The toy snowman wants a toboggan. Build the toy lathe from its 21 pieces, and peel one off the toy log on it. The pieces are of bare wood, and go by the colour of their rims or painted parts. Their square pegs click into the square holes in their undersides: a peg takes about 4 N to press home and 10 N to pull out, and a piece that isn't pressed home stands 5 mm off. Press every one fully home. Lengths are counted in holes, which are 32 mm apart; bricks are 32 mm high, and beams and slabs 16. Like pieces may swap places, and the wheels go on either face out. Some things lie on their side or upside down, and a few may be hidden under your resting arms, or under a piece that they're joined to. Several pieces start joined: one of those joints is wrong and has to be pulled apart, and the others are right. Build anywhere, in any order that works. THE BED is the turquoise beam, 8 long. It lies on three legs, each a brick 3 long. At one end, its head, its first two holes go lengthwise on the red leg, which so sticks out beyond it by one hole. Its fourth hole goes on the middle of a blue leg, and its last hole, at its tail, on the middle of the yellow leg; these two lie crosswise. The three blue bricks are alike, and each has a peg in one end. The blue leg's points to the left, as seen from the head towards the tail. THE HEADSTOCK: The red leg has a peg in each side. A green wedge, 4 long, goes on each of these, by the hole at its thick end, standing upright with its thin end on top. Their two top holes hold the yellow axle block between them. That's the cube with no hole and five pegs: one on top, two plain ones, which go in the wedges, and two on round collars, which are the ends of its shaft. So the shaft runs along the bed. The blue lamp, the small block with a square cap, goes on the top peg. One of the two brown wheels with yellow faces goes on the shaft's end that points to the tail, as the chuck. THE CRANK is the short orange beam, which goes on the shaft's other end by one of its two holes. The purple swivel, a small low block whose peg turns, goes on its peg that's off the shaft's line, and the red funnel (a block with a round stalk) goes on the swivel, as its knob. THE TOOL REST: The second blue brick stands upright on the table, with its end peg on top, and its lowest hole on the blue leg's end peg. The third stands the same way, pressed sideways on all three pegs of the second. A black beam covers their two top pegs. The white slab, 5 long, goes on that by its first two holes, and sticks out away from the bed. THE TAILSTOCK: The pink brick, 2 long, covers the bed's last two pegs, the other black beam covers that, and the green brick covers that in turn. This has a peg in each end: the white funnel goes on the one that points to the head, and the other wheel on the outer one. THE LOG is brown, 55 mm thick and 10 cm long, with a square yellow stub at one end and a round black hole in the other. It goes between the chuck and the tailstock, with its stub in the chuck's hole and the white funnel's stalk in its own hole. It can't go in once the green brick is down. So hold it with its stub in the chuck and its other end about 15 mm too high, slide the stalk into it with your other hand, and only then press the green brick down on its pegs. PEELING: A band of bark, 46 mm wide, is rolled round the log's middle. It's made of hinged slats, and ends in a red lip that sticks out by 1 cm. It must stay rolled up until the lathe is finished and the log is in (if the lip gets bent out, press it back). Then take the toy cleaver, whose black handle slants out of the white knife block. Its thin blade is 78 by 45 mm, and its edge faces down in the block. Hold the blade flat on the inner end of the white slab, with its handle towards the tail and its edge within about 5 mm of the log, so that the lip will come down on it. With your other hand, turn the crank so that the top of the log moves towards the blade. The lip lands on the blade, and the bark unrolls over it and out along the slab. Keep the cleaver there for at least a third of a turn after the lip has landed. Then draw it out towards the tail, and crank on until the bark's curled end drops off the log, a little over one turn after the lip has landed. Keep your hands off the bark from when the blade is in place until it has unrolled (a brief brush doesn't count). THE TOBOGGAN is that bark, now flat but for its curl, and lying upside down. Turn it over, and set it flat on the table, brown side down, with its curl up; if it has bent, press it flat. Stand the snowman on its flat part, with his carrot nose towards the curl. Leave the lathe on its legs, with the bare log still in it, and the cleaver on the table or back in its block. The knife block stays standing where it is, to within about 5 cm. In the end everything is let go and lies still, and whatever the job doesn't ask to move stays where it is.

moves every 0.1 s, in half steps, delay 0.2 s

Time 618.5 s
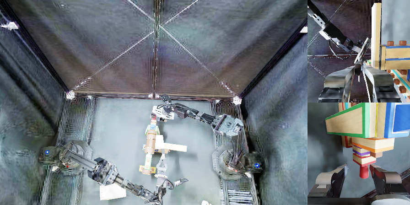C564 R508800369452587507414452515047 L520774307521499598502400499010

R490474501506498506500 L503482497497502494490
R490474501506498506500 L501482499497500494490
R490474501504498504500 L501482499497500494490
R490474501504498504500 L503480497497502494490
R492476500504498504500 L501480499497500494490
R490474501504498504500 L501480499497500494490
R490474501504498504500 L501480499497500494490
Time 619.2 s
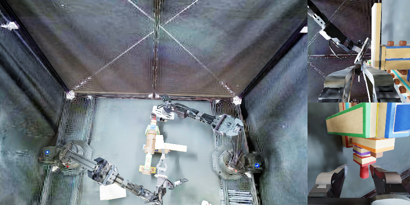C564 R508800369452588507414452515047 L520774307521499598502400499010

R490476501504498504500 L503480497497502494490
R490474501504498507500 L503480500497502494490
R490474501504498507500 L503482497497502494490
R491474503504498504500 L501480499497500494490
R493474501 L501480499497500494490
R491474503504500504500 L501480499497500494490
R491474503504500504500 L501480499497500494490
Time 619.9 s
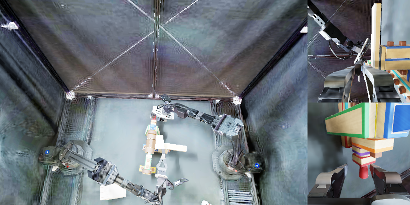C564 R508800369452587507414451514047 L520774306522499598502400499010

R490472504506498506500 L501480499497500494490
R490474501506498506500 L501482499497500494490
R489472503506498506500 L501480499497500494490
R492474500504498504500 L501480499499500493490
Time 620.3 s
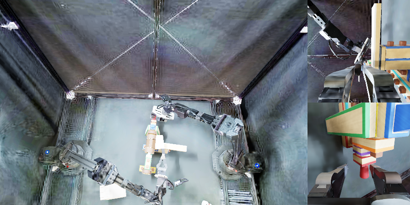C564 R508800369452588507414452515047 L520774307521499598502400499010

R492474500504498504500 L503480497497502494490
R492474500504498504500 L501480499497502494490
R492474500504498504500 L503482497497502494490
R492474500504498504500 L501482499497500494490
R490474501504498504500 L501480499497500494490
R490472501506498506500 L501480499497500494490
R490474501506498506500 L501480499497500494490
R489474500504498504500 L501480499497500494490
R492474500504498504500 L501482499497500494490
R492474500504498504500 L503480497497502494490
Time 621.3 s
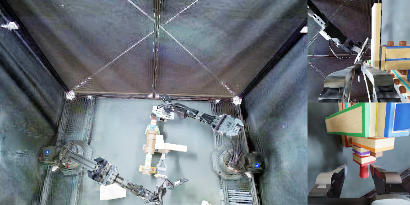C564 R508800369452587507414451515047 L520774307521499598502400499010

R492474500503498506500 L501480499497502494490
R492474500503498506500 L503482497497502494490
R493478501 L501482499497500494490
R496486501503498503500 L501482499497500494490
R499492501503500500500 L501480499497500494490
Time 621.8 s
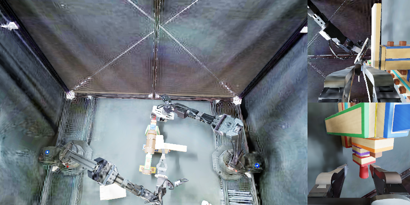C564 R508800369452587507414451515047 L520774306522499598502400499010

R500496503 L501482499497500494490
R497492500501500501500 L501482499497500494490
R499488501501500501460 L503480497497502494490
R497486500501498501460 L501480499497500494490
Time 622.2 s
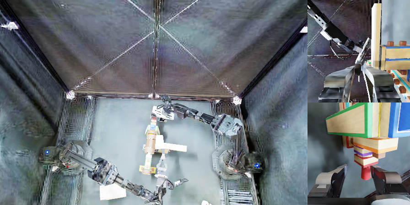C564 R508802369453588506413452516047 L520774306522499598502400499010

R499484501503498503467 L501482499497500494490
R497482503503498503486 L501480499497500494490
R497482500503500503491 L501480499497502494490
R496482501503500503491 L501480499497500494490
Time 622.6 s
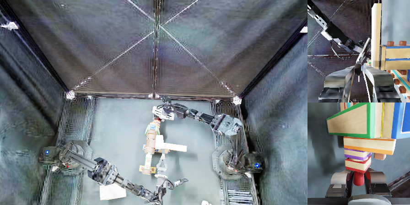C564 R509802369453588506413453516010 L520774306521499598502400499010

R496482501503498503491 L501482499497500494490
R496480501 L501480499499500493490
R497482503 L501480499497500494490
R496480501 L501480499497502494490
R496482501 L501480499497502494490
R496482501 L503482497497502494490
R496482501 L501482499497500494490
R496482501 L501482499497500494490
R496480501 L501480499497500494490
R496482501 L501480499496500493490
R496482501 L501480499499500493490
R496482501 L501482499497500494490
R497482503 L503480497497502494490
R496482501 L503480497497502494490
R496482501 L503482497497502494490
R496482501 L501482499497500494490
R497484503 L501480499497500494490
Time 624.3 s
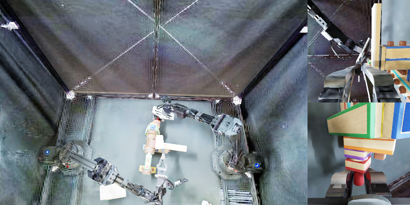C564 R509802368453588506413453516010 L520774306522499598502400499010

R496482501 L501480499497500494490
R496484501 L501482499497500494490
R496484501 L501480499497500494490
R496484501 L501480499497502494490
R496484501 L501482499497500494490
R497484503 L501482499497500494490
R496484501 L501480499497500494490
R496484501 L501480499497500494490
R496484501 L501480499497502494490
R496484501503500503536 L501482499497500494490
R496484501503500503536 L501482499497500494490
R496484501503500503527 L501480499497500494490
R497484503503500503507 L501480499496500493490
R496484501 L501480499497502494490
R497484503 L503482497497502494490
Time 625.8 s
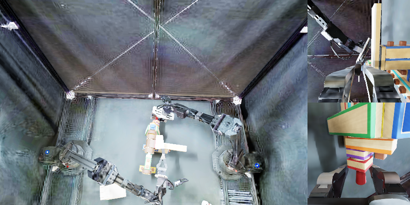C564 R509802369453588506413453515044 L520774306521499598502400499010

R496484501 L503480497499500493490
R496484501 L501480499497500494490
R496484501 L501480499497500494490
R496484501 L501482499497502494490
R496484501 L503482497497502494490
R496486501 L501482499497502494490
R497486503 L501482499497500494490
R497486503 L501482499497500494490
R496486501 L501482499497500494490
R496486501 L501482499497502494490
R497490500 L501482499497500494490
R496492501 L501482499497500494490
R499496501 L501482499497500494490
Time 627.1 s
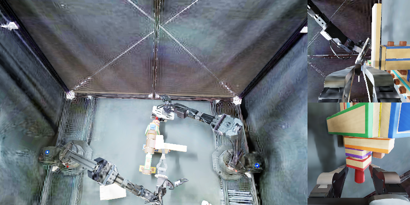C564 R509801369453588506413453515044 L520774306522499598502400499010

L501482499497500494490
L501482499497500494490
L501482499497502494490
R497496500 L501482499497500494490
L501482499497500494490
L501484499497502494490
L500484497
L500484497
L500484497
L500484497
L500484497
L500482497
L500484500
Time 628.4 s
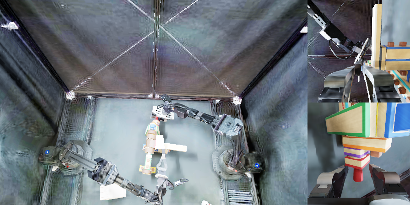C564 R508800369452588507414452515044 L520773306522499598501400499010

L500490500
L500494500
R506490500 L500492500
R513476499 L500494500
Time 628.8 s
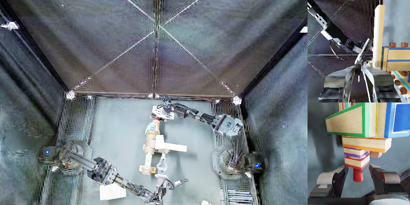C564 R508800369452588507414452515044 L520772306522500598500400500010

R525458497 L500494500
R534448497 L500494500
R544446499 L500494500
R550448499 L500494500
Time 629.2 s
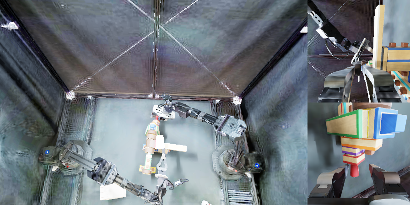C564 R509794368451587507414451513044 L520772306522500598500400500010

R547456499
R542464497
R530488499
R518504499
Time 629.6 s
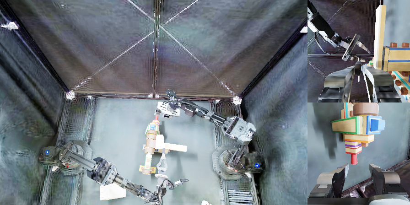C564 R515782367451587508414450513044 L520772306522500598499400500010

R514516500
R513516501
R511516500
R511516500
R511516500
R511516500
R510514501
R510514501
R510514501
R510514501
R508512503
R508510503
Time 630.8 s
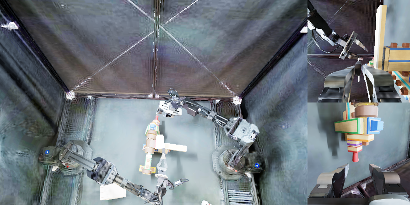C564 R517780367451587507414451514044 L520771306522500598499400500010

R507510501
R507510501
R506510503
R506510503
R507510501
R506510500
R506510500
R504508501
R504508501
R504508501
R504508501
R489522503500500500500
R473536504503500503500
R469544503
R470544498
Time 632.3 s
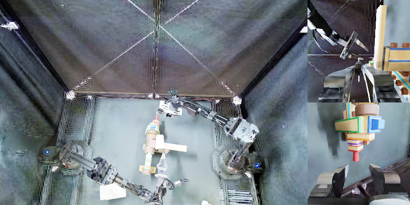C564 R517781368451587508414450514044 L520771306522500598499400500010

R476538496
R480532497
R484518498
R490512499
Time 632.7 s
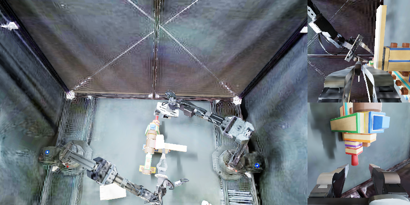C564 R513787368451587509415450515044 L520771306522500598499400500010

R490506499
R492506497
R492506500
R492506497
R492506497
R493506499
R492506497
R492506497
R492506497
R490504499
R492506497
R492506500
R492504500
R492508497
R492508497
R492504500
R493508499
R492506497
R492506497
R492506500
R493506499
R493506499
R492506497
R489510500
R487518499
R483524500
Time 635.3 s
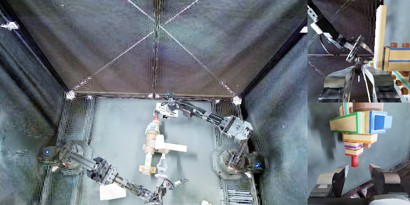C564 R513788369451587509415450515044 L520771306522500598499400500010

R480528500
R483522500
R483518500
R483518500
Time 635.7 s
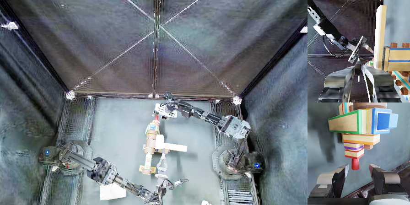C564 R511792369451587509415450515044 L520771306522500598499400500010

R483518497
R483518500
R484518501
R486514500
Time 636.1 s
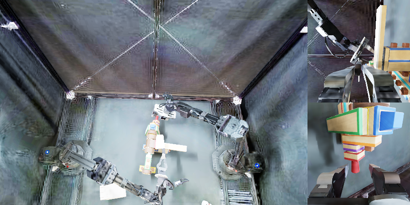C564 R510794369451587509415450515044 L520771306522500598499400500010

R486512500
R486514497
R487510499
R490506499
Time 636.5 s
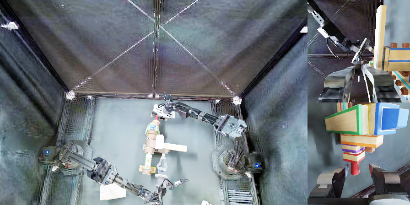C564 R509796369451587509415450515044 L520771306522500598499400500010

R492506497
R493506499
R493506499
R493506499
R492506497
R493506499
R493506499
R493504499
R493502499
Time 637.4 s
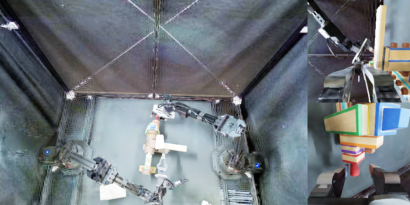C564 R508796369451587509415450515044 L520771306522500598499400500010

R496502496
hold
hold
hold
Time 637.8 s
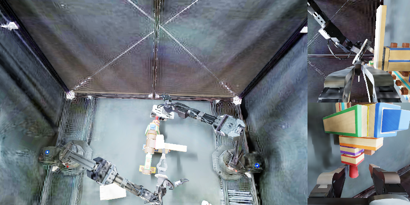C564 R508797369451587508415450514044 L520771306522500598499400500010

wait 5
R499502501500500500460
R499502501500500500460
R500500500499500501470
R499494501500500503486
R500496503501500501486
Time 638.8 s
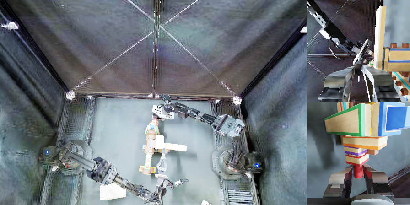C564 R508797369451587508414450514015 L520771306522500598499400500010

R501498501501502501486
R500496503
hold
hold
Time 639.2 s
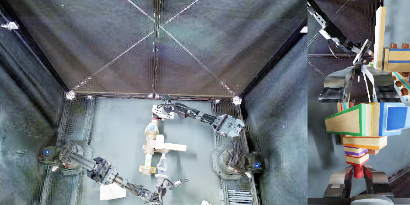C564 R507797369450586508415449513015 L520771306522500598499400500010

R503498500
hold
R503498500
R506500500
R504500499
R506500500
R503496500
R504498499
R503498500
R504498499
R504498499
R504498499
R504498499
R503496500
R504498499
R503498500
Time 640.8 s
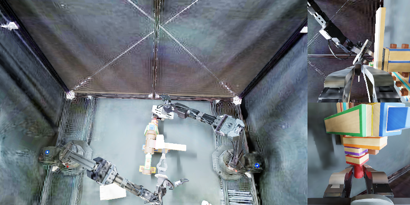C564 R507797369450586509415449514015 L520771306522500598499400500010

R503498500
R504496501
R503498500
R503496500
R504496501
R504496501
R490500501
R479504504
R466500505
R460498505
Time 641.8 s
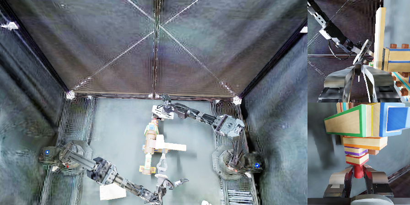C564 R507798369450586509415449514015 L520771306522500598499400500010

R460488505 L497506500
R462482507 L497510500
R465470507 L496514501
R469464505 L497518500
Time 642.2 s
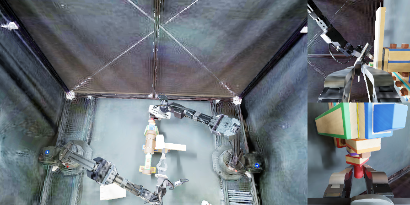C564 R502798369451587509414450514015 L520772306522500598499400500010

R475462503 L496520501
R483464503 L497522503
R492466500 L496524501
R499462501 L497526503
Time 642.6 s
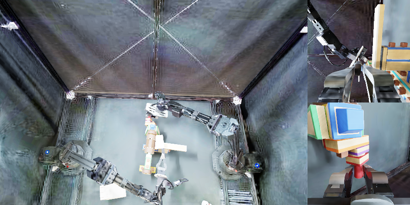C564 R498792370450586509415449515015 L519773307522500598498400500010

R506458500 L497528503
R511452500 L496530501
R517458500 L496532501501498504490
R520466500 L497532500
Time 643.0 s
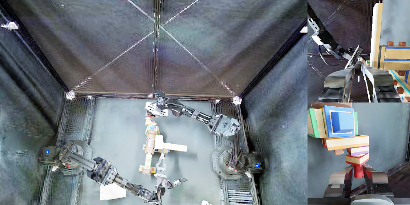C564 R498788370451587508415450515015 L519774307522500597498400500010

R520476500 L497530500
R514482500 L497524500
R514486500 L497524500
R516488499 L497526503
